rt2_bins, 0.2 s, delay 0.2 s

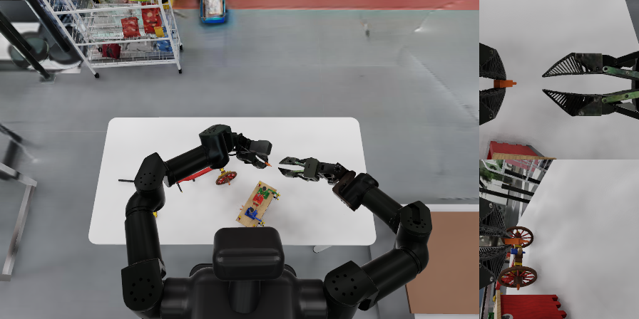R 494 -149 122, 29 82 -50, -96 25 -15, 17. L 512 -86 108, -2 -54 -84, -96 25 -14, 9. Camera 29 1 1346, 37 1 -93, 1 -100 -1

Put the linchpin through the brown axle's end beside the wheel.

0 116 110 136 128 128 128 208 123 139 137 140 122 116 255
